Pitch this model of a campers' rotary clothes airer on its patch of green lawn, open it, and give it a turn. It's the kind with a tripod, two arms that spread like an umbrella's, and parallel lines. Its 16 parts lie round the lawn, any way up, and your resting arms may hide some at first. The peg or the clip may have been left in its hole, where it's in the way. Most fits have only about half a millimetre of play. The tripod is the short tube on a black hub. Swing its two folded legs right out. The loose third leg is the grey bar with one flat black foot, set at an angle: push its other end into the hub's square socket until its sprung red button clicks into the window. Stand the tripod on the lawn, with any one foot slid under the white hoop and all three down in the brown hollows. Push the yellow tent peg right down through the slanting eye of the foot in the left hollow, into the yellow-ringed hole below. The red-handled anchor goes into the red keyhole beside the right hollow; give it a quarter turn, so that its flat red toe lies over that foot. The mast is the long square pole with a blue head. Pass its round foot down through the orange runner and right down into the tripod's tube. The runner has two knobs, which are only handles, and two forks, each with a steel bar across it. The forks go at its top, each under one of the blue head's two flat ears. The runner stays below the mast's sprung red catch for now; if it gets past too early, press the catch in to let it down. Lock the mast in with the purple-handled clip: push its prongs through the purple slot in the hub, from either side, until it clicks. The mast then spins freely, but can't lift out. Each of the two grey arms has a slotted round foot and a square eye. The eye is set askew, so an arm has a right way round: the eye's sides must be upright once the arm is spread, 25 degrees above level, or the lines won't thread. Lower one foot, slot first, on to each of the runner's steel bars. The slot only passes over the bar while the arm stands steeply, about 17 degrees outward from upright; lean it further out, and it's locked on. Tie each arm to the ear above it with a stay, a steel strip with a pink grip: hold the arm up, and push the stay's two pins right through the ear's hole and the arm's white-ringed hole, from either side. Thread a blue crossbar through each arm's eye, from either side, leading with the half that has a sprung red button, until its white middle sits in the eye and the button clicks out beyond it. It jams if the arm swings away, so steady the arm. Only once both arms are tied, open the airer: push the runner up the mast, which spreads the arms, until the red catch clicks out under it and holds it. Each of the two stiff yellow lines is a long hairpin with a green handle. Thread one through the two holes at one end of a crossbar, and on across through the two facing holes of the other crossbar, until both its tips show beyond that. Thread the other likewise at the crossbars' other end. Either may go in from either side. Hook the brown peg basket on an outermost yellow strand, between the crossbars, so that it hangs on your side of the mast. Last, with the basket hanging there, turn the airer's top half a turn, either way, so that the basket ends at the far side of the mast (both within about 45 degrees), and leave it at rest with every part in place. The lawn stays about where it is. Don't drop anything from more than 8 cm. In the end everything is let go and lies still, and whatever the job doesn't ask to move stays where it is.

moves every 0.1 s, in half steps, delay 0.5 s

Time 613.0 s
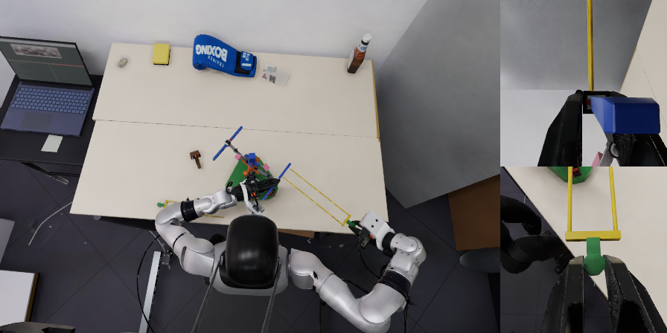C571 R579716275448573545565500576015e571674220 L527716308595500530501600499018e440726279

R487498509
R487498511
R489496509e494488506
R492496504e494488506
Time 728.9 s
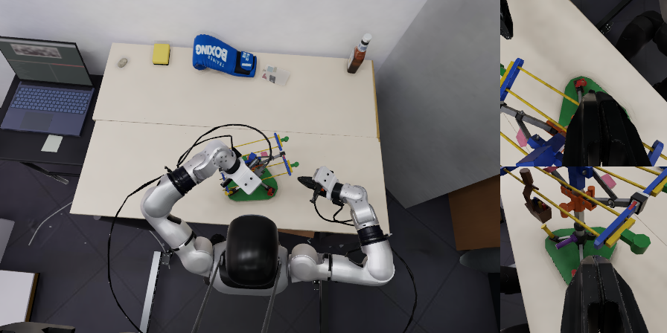C571 R542715310424545547553501585000e584691243 L509703300548586481430524433000e451669281

R514528507496526500500 L517516555525500514500e546494505
R510520505498520500500 L511518547519498511500
R508518503498516500500 L506518540514498507500
R506514502498514500500 L504520534510498505500
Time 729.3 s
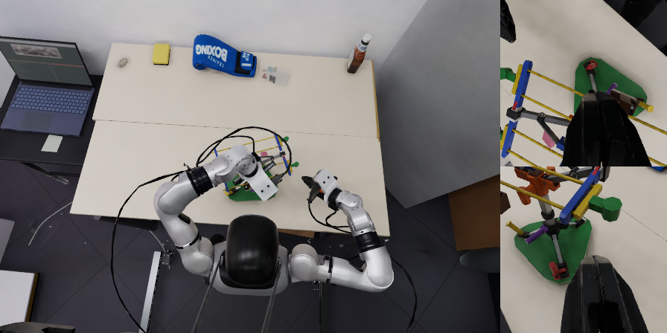C571 R547722313438548563571499570000e584693240 L516705304534594497422526443000e460665282

R504512502498512502500 L502516530508498505500
R504510502498510502500 L502516528508498505500
R504510500498508502500 L502514526508496503500
R502510500498508502500 L500514526508496503500
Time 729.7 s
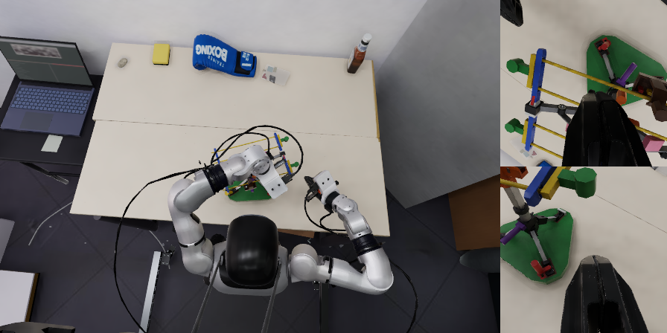C571 R550726314449549570580499560000e584694238 L520708310527596507418526449000e467665283

R502510500498508500500 L500514526506496504500
R500508500 L497510522506496504500
R498506498e498488502 L495506518504496502500
R498504498e498488502 L493504516
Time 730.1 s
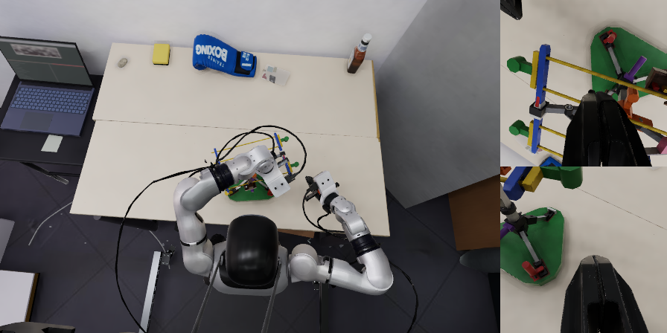C571 R551728315453549573584499554000e584694238 L521711312525596510417526451000e470665284

R496494500 L493504514
R494486504506498502500 L493504514
R496494500 L493504512
R496496500 L493504512
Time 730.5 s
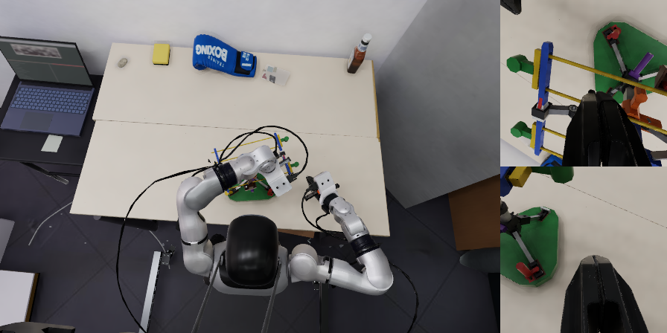C571 R552730315456551574586500551000e584694238 L522712314524596512416526452000e472666285

L493504512
L493504512
L493504512
L493504512
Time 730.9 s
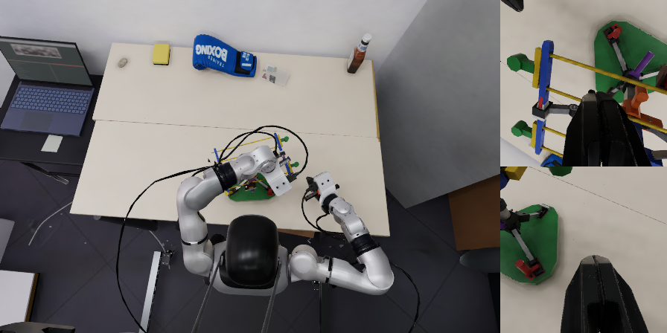C571 R552729315456550575586499551000e584693238 L522712314524596512417527452000e471666285

L493504512
L495504510
L497502508
L498500504
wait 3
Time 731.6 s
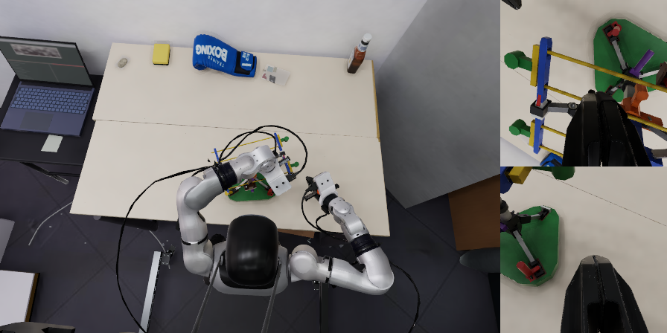C571 R551729315456550575586499551000e584693238 L521712315523596513417526451000e471666285

hold
L502512504
L506524506
L508532505
L508534502
L508534502
L508534502
L502522496
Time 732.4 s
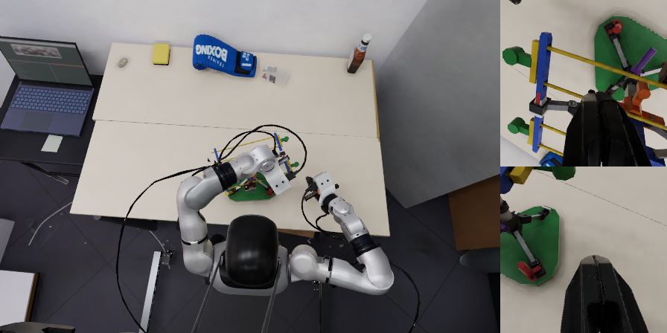C571 R551729315456550575586499551000e584693238 L522714316523596513417527451000e472667286

L497510488
L491504481
L491500479
L484502473
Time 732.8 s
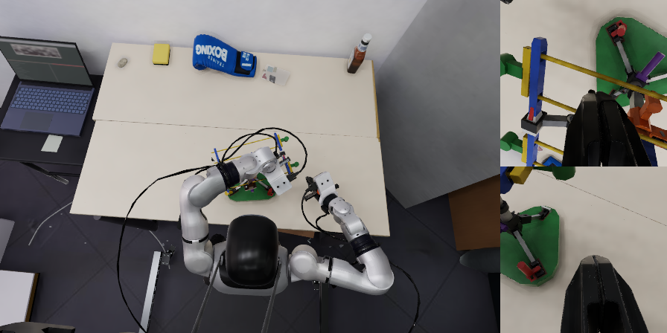C571 R551729315456550575586499551000e584693238 L523720317523596513417527451000e473668287

L482502469
L474502464
L468504462
L454506463
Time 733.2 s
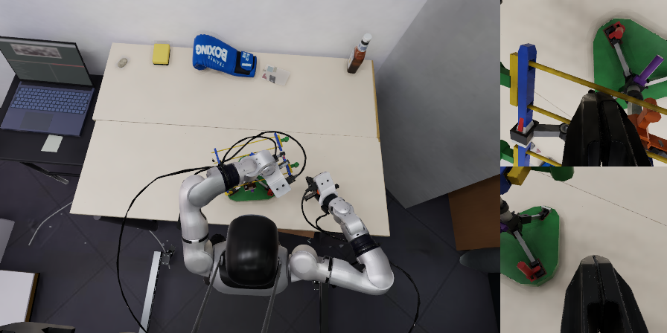C571 R551729315456550575586499551000e584693238 L522721315523596514417527451000e471668286

L446508463
L438508472
L435510480
L434510496500504504500
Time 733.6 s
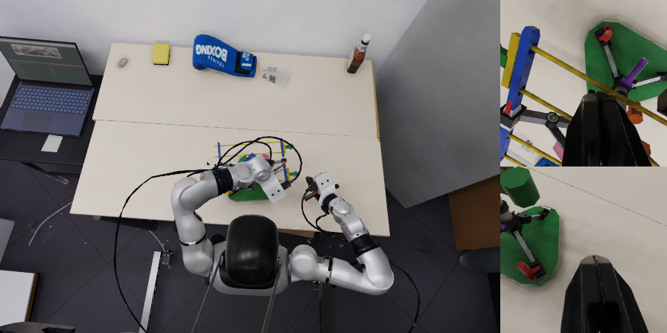C571 R551729315456550575586499551000e584693238 L517720310524596515417528451000e466666284

L434510502500506506500
L439508514500506506500
L441508522498504506500
L448506535498504504500
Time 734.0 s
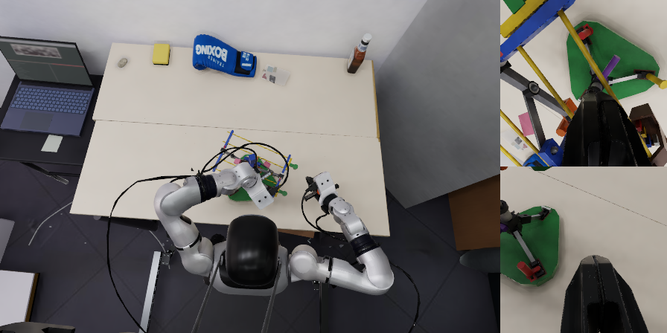C571 R551729315456550575586499551000e584693238 L507720307525596515419529449000e456665280

L451506543
L461504550498504504500
L467504556498502506500
L476504562498500506500
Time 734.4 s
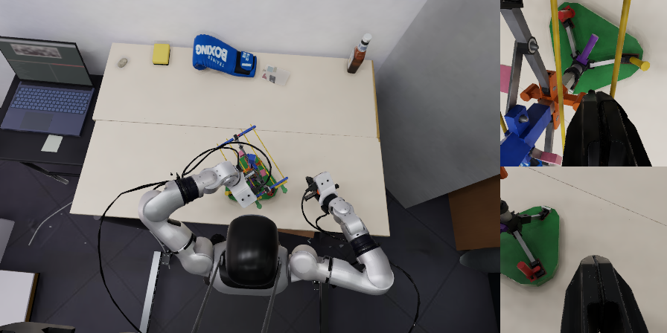C571 R551729315456550575586499551000e584693238 L496720310525596515418529450000e448668278

L486504563
L496502558
L501500556
L507498544
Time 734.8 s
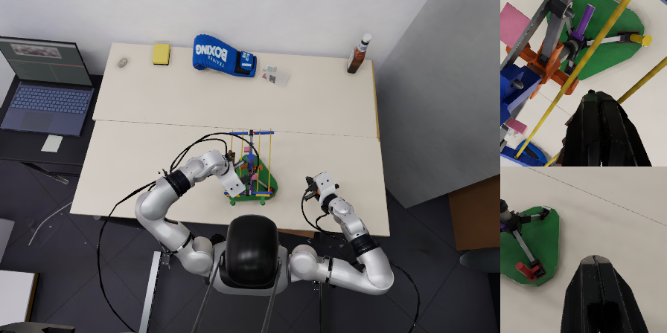C571 R551729315456550575586499551000e584693238 L490720319526595515418530451000e446671280

L508496538
L503496524
L501496514
L496486504
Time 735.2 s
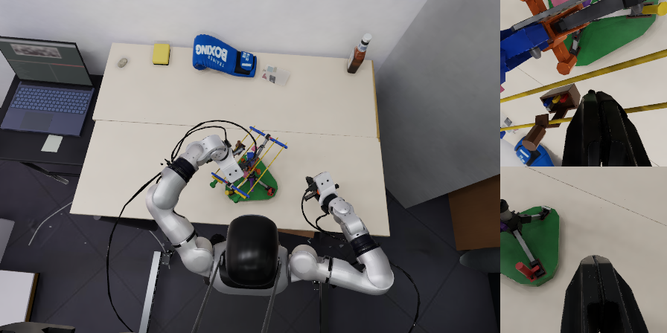C571 R551729315456550575586499551000e584693238 L490721329524596514416528453000e452674286

L496474500
L500464496
L506458496
L508458494
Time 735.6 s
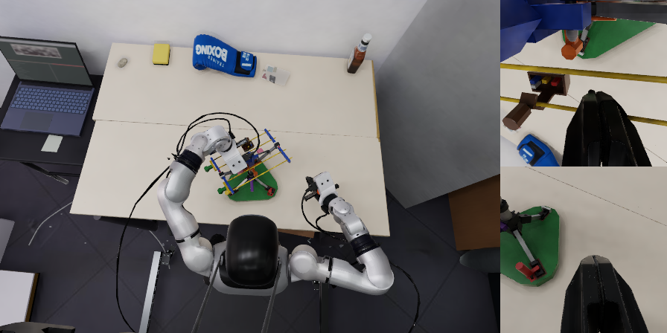C571 R551729315456550575586499551000e584693238 L492721334523596514416527452000e456676290

L506458494
L508470494
L510482495
L510490495
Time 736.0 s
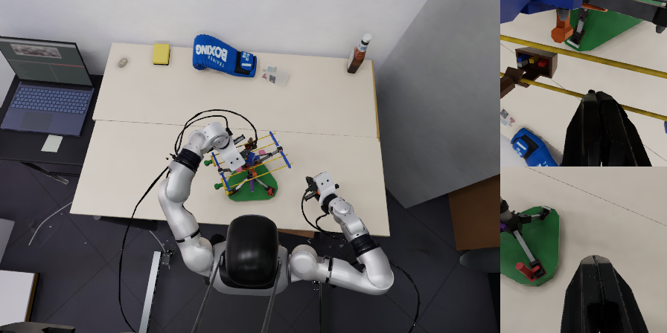C571 R551729315456550575586499551000e584693238 L489717335521597514417525450000e457676290

L510492495
L510492495
L510492495
L510492495
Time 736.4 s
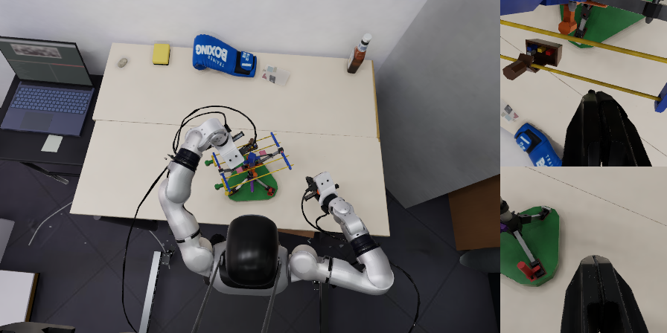C571 R551729315456550575586499551000e584693238 L489713334521597514417525450000e457675289

L510492495
L510492495
L510494495
L510494495
L510494495
L510494495
L482472497502504496540
L454452499502502496540
L434466496504502496540
L429498492502502498530
L427520486500502500517
L433530484498504504507
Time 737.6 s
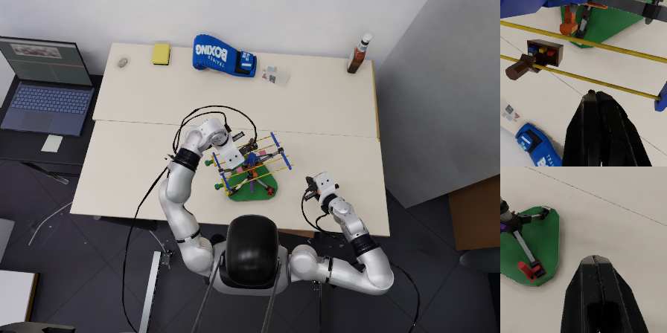C571 R551729315456550575586499551000e584693238 L488712334521597514417525450011e456675289

L433532482
L441532482498504504500e475502482
L461524486498504502500e487494487
L471520486
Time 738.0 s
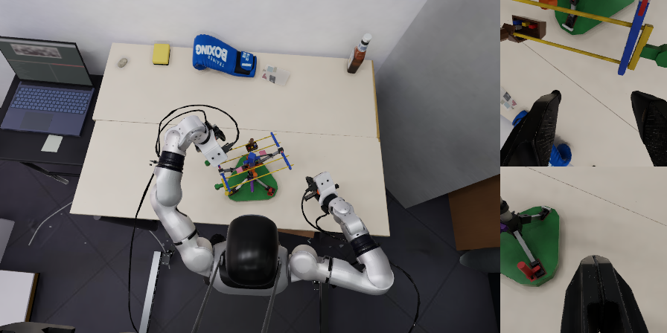C571 R551729315456550575586499551000e584693238 L475708334524596516419529449058e450676286

L471522486496504500500
L473516488
L477516487
L481512491498502502500
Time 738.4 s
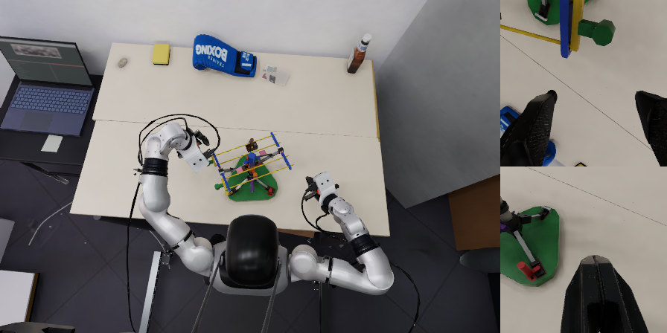C571 R551729315456550575586499551000e584693238 L463712331522596517418528449059e444677283

L486512493
L488512493
L488510493
L488510495e500496498
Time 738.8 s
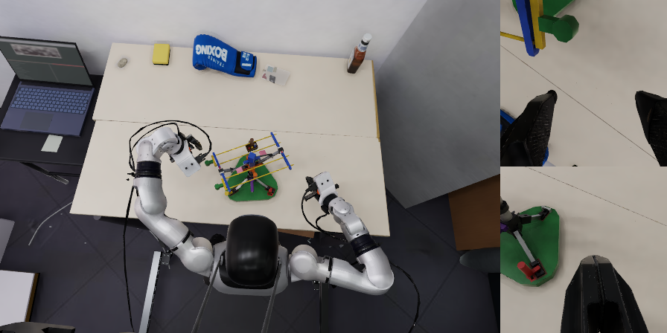C571 R551729315456550575586499551000e584693238 L457715329522596516418527450059e442677281

L490510495e502496498
L494506496
hold
hold
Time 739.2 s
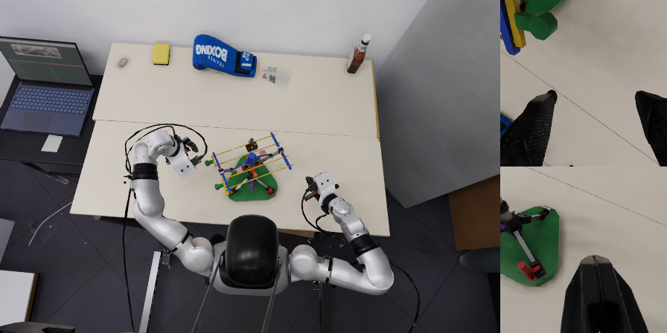C571 R551729315456550575586499551000e584693238 L454716328522596515418527449059e441678280

L504500500
L506500500
L504500500
hold
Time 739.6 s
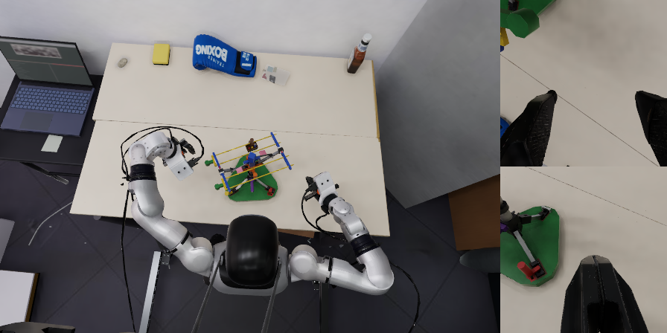C571 R551729315456550575586499551000e584693238 L452718327521597515418526449059e440678280

L504502500
L504502500
hold
hold
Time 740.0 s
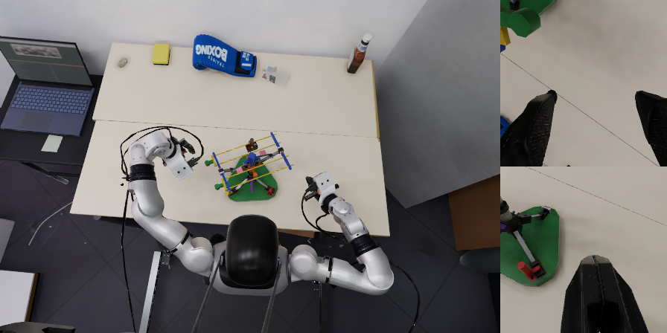C571 R551729315456550575586499551000e584693238 L453717327522596515418526450059e440678280

hold
hold
hold
R500500500500500500540
R500500500500500500540
R500500500500500500540
R500500500500500500528
R500500500500500500515
R500500500500500500505
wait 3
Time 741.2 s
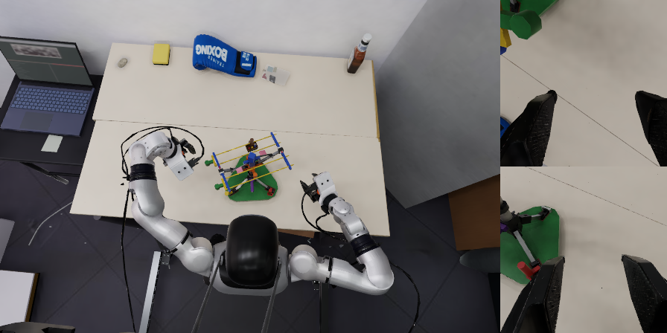C571 R551729315456550575586499551054e584693238 L453718327522596515418526450059e440678280

hold
hold
hold
hold
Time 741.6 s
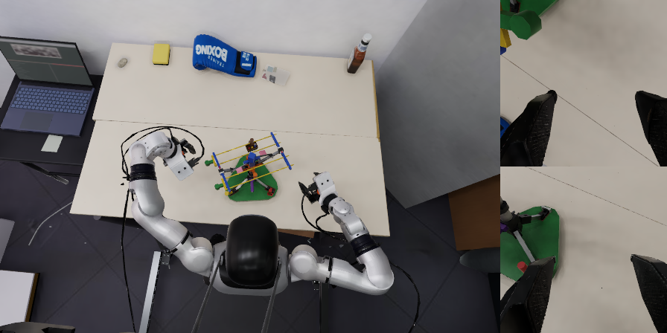C571 R551729315456550575586499551059e584693238 L453718327522596515418526450059e440678280

hold
hold
hold
hold
